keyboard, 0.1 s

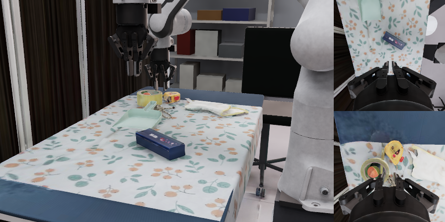R -25 324 1464, 3 100 0, 94 -3 -33, 29. L -83 159 923, 1 100 0, 93 -1 -37, 12. Camera 406, 0 28 96, 100 0 0

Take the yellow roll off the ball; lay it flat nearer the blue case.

R> f4 z3
